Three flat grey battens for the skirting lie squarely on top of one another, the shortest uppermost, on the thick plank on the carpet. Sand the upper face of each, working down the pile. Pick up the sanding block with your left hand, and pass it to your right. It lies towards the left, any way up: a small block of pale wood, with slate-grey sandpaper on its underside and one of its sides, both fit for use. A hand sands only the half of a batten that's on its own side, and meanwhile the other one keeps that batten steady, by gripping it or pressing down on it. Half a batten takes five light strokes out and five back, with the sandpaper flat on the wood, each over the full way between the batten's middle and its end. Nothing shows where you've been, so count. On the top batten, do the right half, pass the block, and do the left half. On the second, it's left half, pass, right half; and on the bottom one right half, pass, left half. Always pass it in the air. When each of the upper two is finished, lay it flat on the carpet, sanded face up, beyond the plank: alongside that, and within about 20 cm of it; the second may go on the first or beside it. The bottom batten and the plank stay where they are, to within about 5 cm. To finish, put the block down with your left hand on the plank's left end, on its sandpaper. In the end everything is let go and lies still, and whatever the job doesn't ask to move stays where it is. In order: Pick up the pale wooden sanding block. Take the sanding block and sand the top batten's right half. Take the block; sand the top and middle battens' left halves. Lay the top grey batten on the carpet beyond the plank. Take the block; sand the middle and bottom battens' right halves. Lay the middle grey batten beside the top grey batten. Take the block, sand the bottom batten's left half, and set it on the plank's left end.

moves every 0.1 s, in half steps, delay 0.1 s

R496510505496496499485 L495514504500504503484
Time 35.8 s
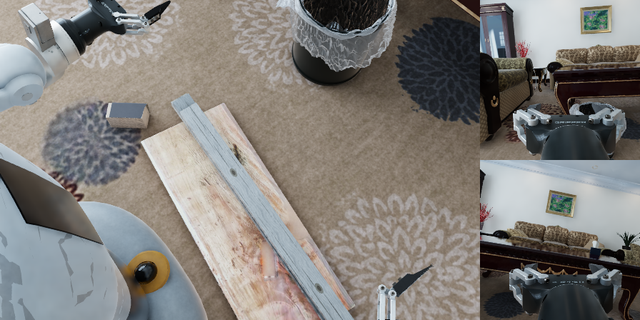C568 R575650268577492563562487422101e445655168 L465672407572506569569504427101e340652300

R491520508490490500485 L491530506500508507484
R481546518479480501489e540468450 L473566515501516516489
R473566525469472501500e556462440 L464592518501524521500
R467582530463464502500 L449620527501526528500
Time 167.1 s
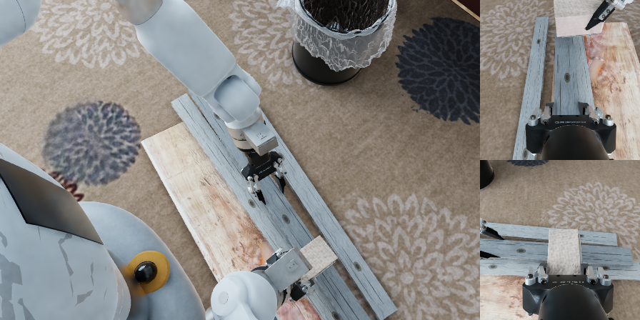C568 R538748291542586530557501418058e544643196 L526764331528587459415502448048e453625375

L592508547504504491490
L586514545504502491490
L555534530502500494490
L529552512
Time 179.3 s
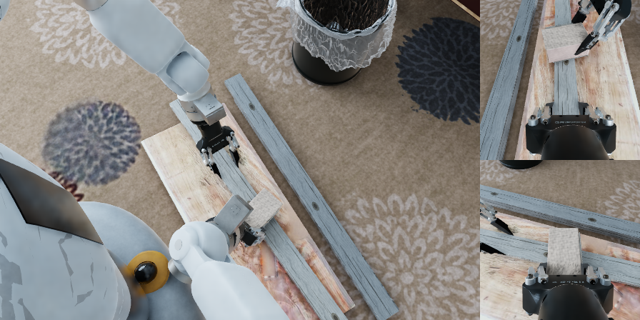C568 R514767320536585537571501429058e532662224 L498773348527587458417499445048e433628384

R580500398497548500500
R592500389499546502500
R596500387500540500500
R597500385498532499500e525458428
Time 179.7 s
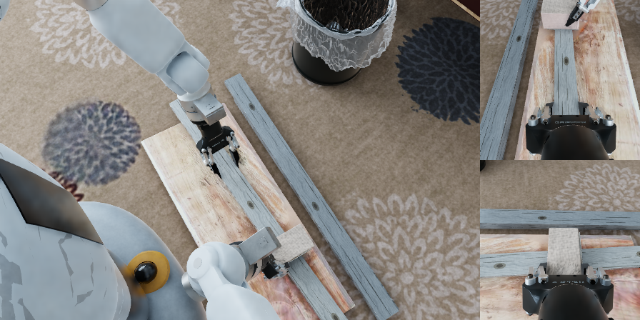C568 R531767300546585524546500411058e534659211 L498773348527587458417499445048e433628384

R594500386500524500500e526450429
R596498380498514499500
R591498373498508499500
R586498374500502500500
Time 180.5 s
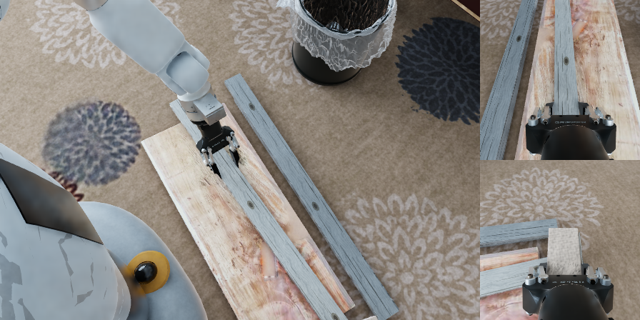C568 R565767255548586519535502406058e540637181 L498773348527587458417499445048e433628384

R510488477
R500490497
R500494500
R503496500
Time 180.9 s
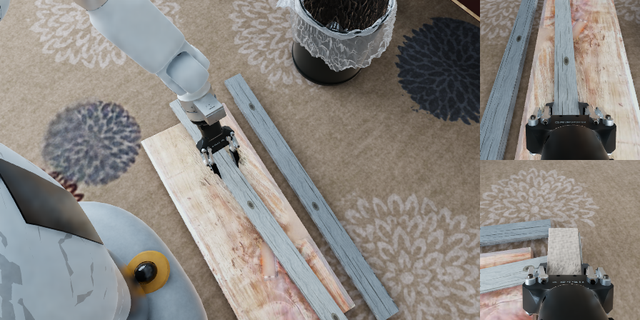C568 R566766251547586520536502407058e540633178 L498773348527587458417499445048e433628384

R504496501
R503498500
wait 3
R500504500
R497510500
R482510511502494501500
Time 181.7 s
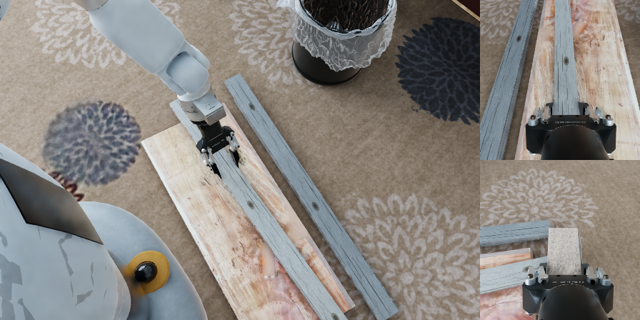C568 R567766251548586520536502407058e540633178 L498773348527587458417499445048e433628384

R466510522502486501500
R444508548500472500500
R427506573500462500500
R422502596502460501500
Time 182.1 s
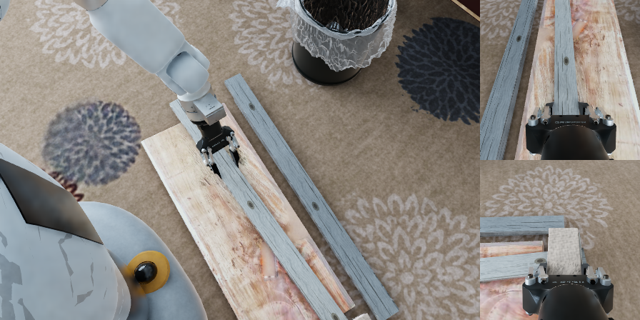C568 R559768258545585527549502413058e540636180 L498773348527587458417499445048e433628384

R427500603502462501500
R425498609502466501500
R424500606500470500500
R422500609502476501500
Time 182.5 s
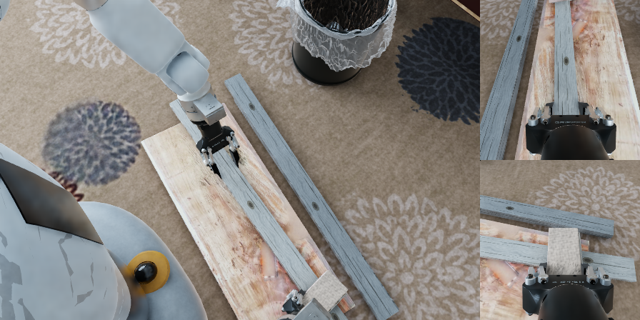C568 R544768278536585537570502428058e542642190 L498773348527587458417499445048e433628384

R422500609502482501500e504540581
R425500609501490498500e495546589
R426500610
R422502609500500500500
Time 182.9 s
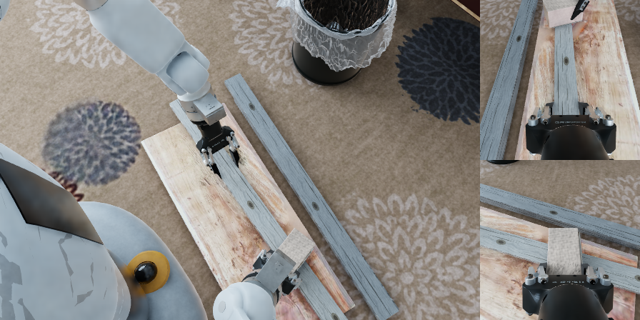C568 R528767301532585541577502436058e541651206 L498773348527587458417499445048e433628384

R422502609500504500500
R433502585499506502500
R445504559499508502500
R490506503497514498500
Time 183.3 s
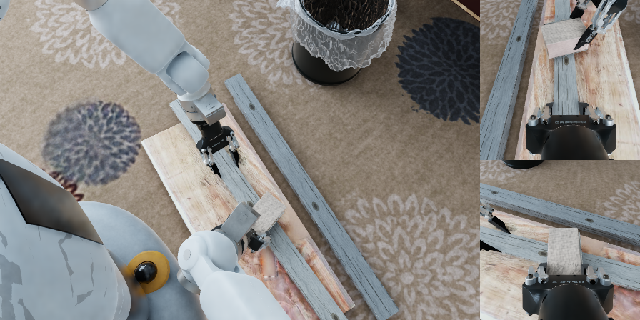C568 R514767320533585540575502433058e535660221 L498773348527587458417499445048e433628384

R518504463495520496500
R560504418496536499500
R578502401500546500500
R592502386500546500500
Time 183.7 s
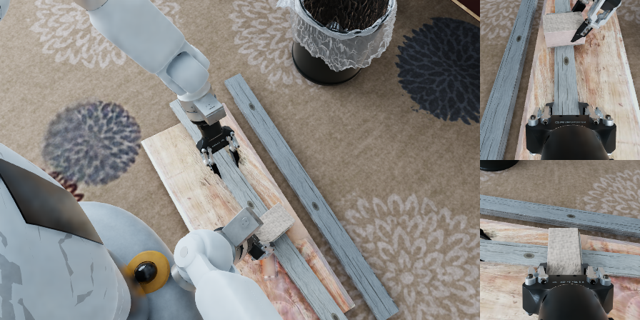C568 R522767310542585531559500419058e533662218 L498773348527587458417499445048e433628384

R586502390500540500500
R591500391500532500500e523460430
R589500389500524500500e526450429
R592500382498514499500
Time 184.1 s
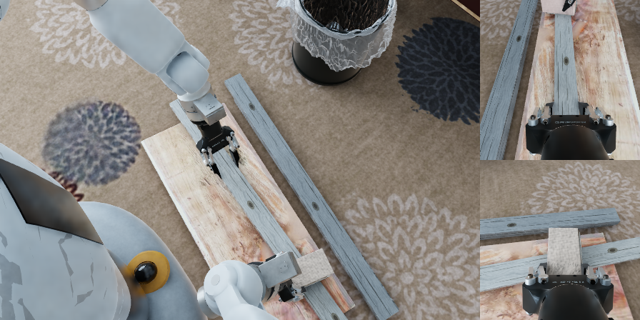C568 R541768287549585518535500406058e536655203 L498773348527587458417499445048e433628384

R586500380500508500500
R586500374500500500500
R580500372499494502500
R562500396500494503500
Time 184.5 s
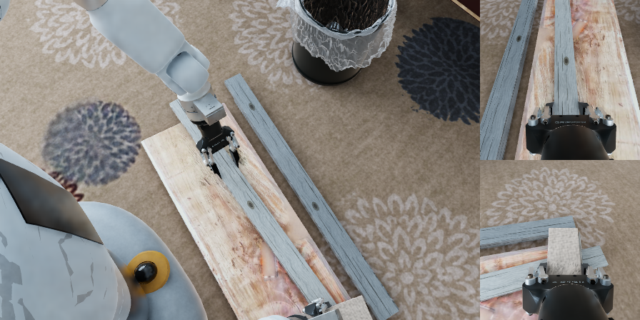C568 R560767263549585517532501405058e539643187 L498773348527587458417499445048e433628384

R541502423502496501500
R501504473502490501500
R472506504500484503500
R442506549502472501500
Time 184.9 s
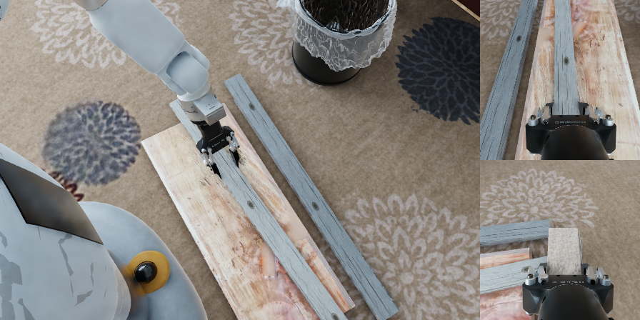C568 R566767251548585521538502407058e540634179 L498773348527587458417499445048e433628384

R430504575500464500500
R420502598502460501500e516520545
R424500606502460501500e518520552
R423500607502464501500
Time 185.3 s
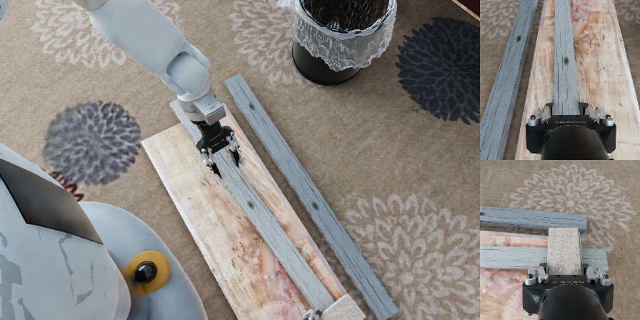C568 R552768267541585532560502420058e541638184 L498773348527587458417499445048e433628384

R422500609502468501500
R419500609500476500500
R421500611500482500500
R421500613502490501500
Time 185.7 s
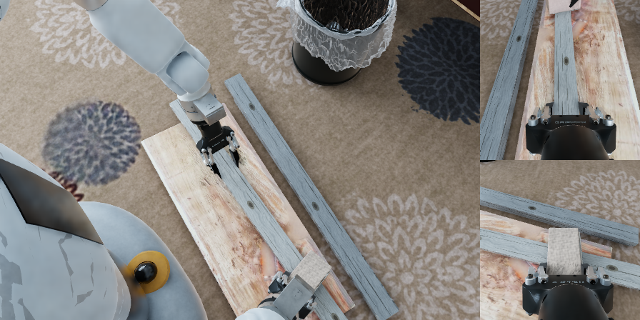C568 R536768289533586540575502434058e542645197 L498773348527587458417499445048e433628384

R426500610
R422500612
R419502609500504500500e464554603
R433504585500506500500e463544588
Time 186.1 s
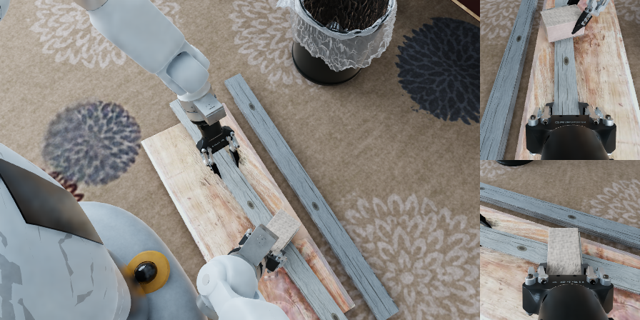C568 R523767309532585541577502436058e539655212 L498773348527587458417499445048e433628384

R446502564501506498500
R493506502495516496500
R518504463494520498500
R559504419497534498500
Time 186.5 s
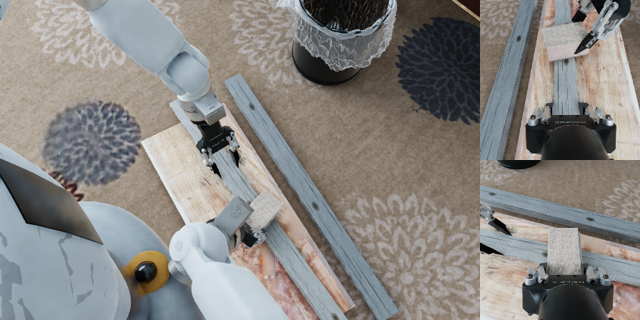C568 R514767319537585537570500429058e533662224 L498773348527587458417499445048e433628384

R579502399500546500500
R587504385499546502500
R589502389500542500500
R590502388500532500500
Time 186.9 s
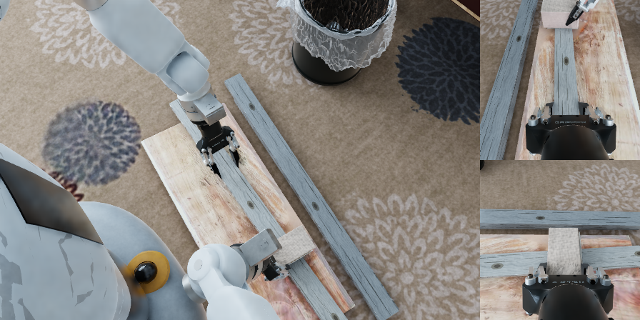C568 R532768299547585523545500411059e534659211 L498773348527587458417499445048e433628384

R590502388499524502500
R590500378500516500500e527440422
R586500374500508500500e523434420
R584500373498498499500
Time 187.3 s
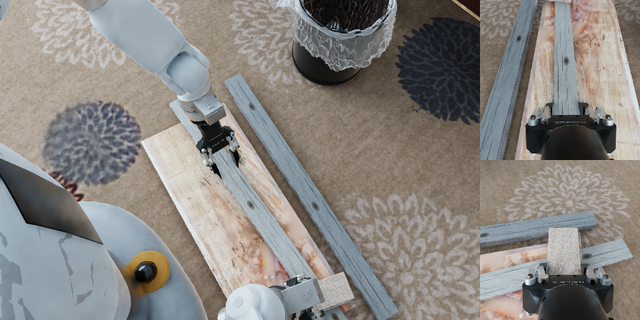C568 R551768275549585516531500405059e538649195 L498773348527587458417499445048e433628384

R583500375500494500500
R559504396500494503500
R542504419500496503500
R502504474502490501500
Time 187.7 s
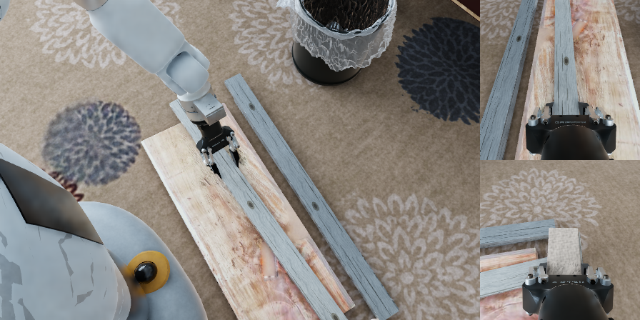C568 R566767253548585519534502406059e540636181 L498773348527587458417499445048e433628384

R474504505500486500500
R441506551500472503500
R427504575500462503500
R425500596502460501500
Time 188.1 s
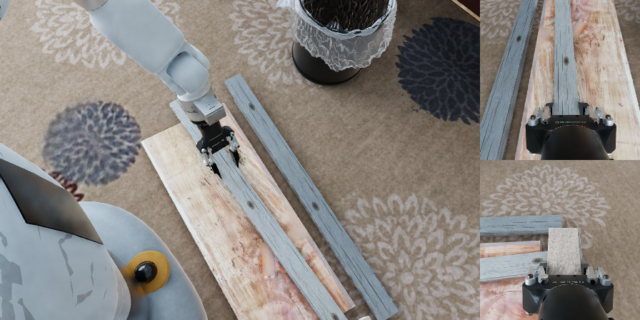C568 R560768256545586526548502412058e540635180 L498773348527587458417499445048e433628384

R422500602503460500500
R422500606502466501500
R423502605500470500500e515532569
R418502611502476501500e511538578
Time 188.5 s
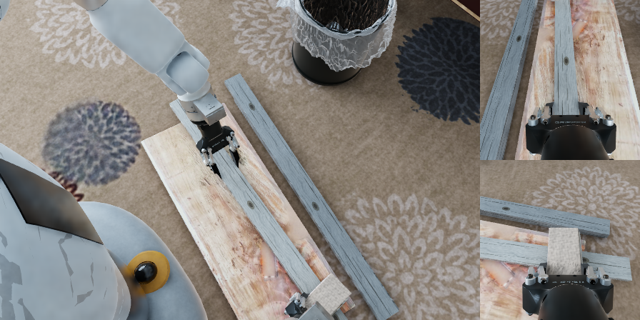C568 R545768277537585537569502427058e542641189 L498773348527587458417499445048e433628384

R420502608502482501500
R423502607500490500500
R422502609
R417502613
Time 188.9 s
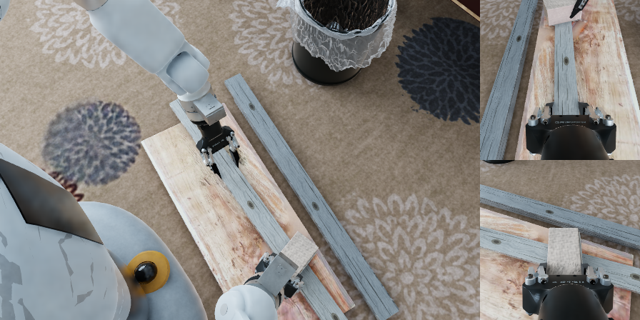C568 R530768299533585541576502435058e541650205 L498773348527587458417499445048e433628384

R419502609502504501500
R435502582500506500500
R447504560500506500500
R475500526
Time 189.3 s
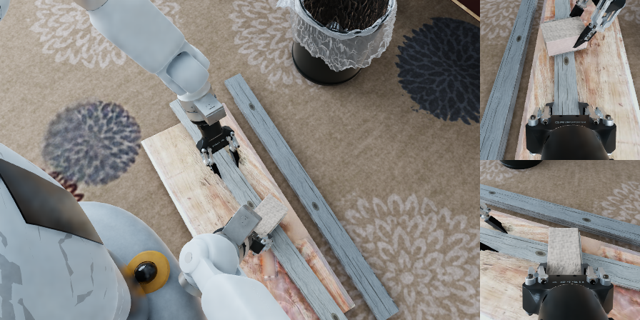C568 R515767319534585540574502433058e535660221 L498773348527587458417499445048e433628384

R490490507
R500492497
R498496503e505494506
hold
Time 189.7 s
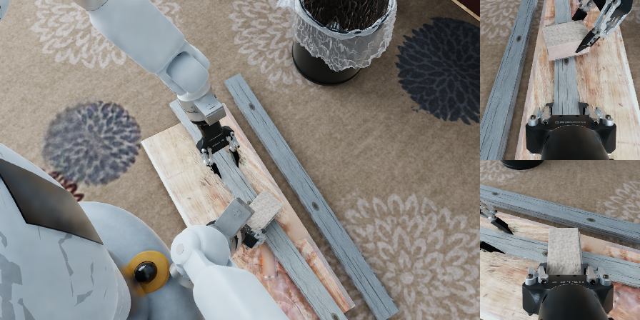C568 R513766320534585539573502432058e533661224 L498773348527587458417499445048e433628384

R499498504
hold
hold
hold
hold
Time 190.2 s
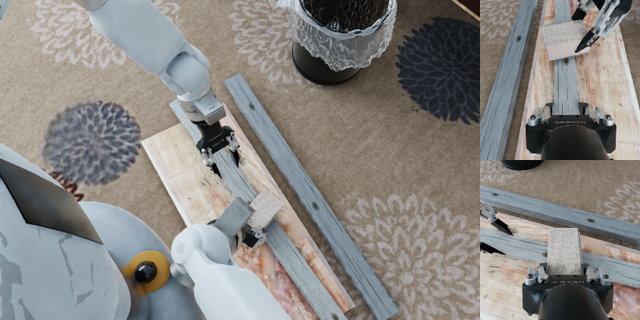C568 R513766321534585540573502432058e534661225 L498773348527587458417499445048e433628384

hold
hold
R500486500500500500490 L500500500500500500528
R500470500 L500500500500500500528
R511460506498480483490 L500486500500500500537
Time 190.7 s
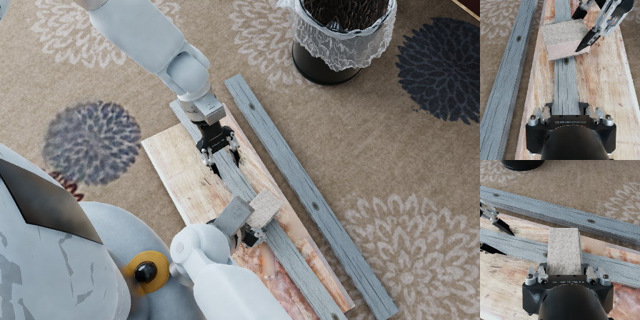C568 R513764321534585539573502432058e535660225 L498773348527587458417499445058e432627384

R523456513498460466490 L500472500500500500521
R529468512497450458490 L506440502503500492510
R530480507495446454490 L510416500508500486500
R532482507495444451490 L523420493521500466500
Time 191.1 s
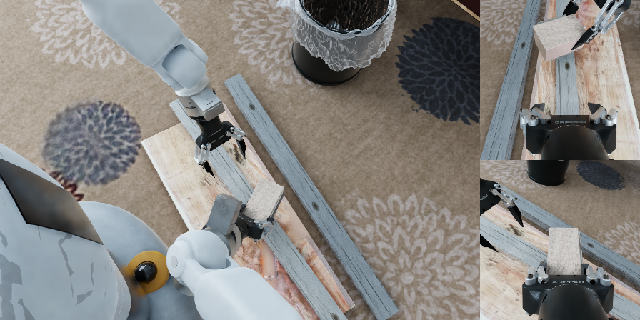C568 R516757324542576550588481456058e540655228 L499764349530587460417503445087e429622386

R534482511496444449490 L534436485533502450500
R536484512496444449490 L523454473534502448500
R537484511495444451490 L528462473533502447500
R538484509495446451490 L525472477533502447500
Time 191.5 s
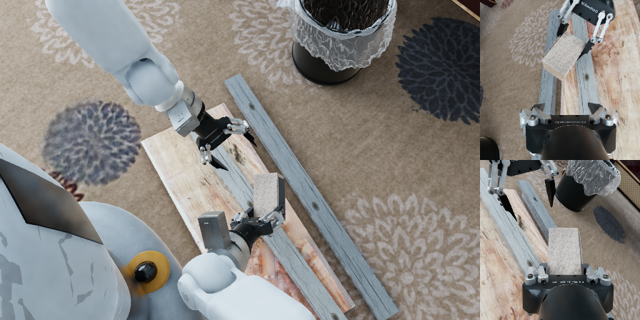C568 R521753327542562567585448495058e545648234 L507752349560577481426546451087e420618389

R539482512496446449490 L526476482536500447500
R533486510497452458490 L534488468526500459500
R532488507497460465490 L544494456520500470500
R522492504497474475490 L552498454511500483500
